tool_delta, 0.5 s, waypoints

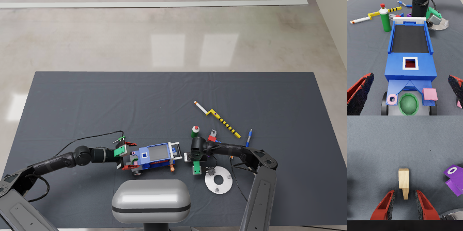R 129 1193 341, 1 100 1, 100 -1 7, 36. L -160 1058 320, 84 51 16, 19 0 -98, 96. Camera 1208, 2 89 45, 100 -2 0

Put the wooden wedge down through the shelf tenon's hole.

R502499501501500500464 L500500500500500500501
